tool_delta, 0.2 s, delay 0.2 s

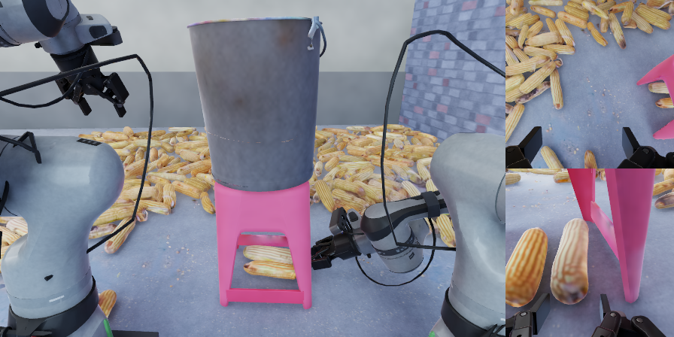R 157 594 863, -81 53 26, 32 2 95, 58. L -341 142 779, 11 87 47, 97 1 -24, 88. Camera 617, 0 33 94, 100 0 0

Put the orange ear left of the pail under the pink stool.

R512493401502500497530 L488498546467509552500
